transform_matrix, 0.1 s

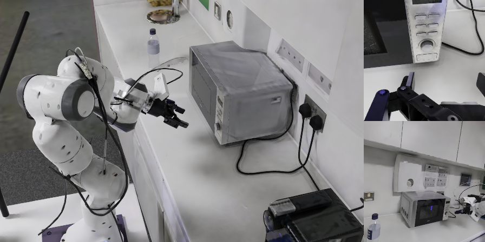R 271 -381 160, -8 -84 -53, -99 11 -1, 88. Camera -1075 4 1201, 77 -21 -60, -26 -96 0
matrix: -0.067 -0.994 -0.084 0.271 -0.529 0.107 -0.842 -0.381 0.846 -0.012 -0.533 0.160; gripper: 0.088

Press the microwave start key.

matrix: -0.066 -0.991 -0.115 0.260 -0.525 0.133 -0.841 -0.372 0.849 0.005 -0.529 0.161
